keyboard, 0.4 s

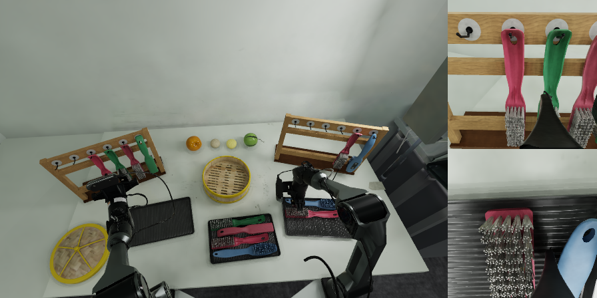R 284 901 419, 8 100 -2, 9 1 100, 38. L -407 674 420, -43 17 89, 90 3 43, 39. Camera 926, -2 79 62, 100 2 0

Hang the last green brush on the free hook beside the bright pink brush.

R> r6 w2 x26 L> d11 f1 s2 k3 e1
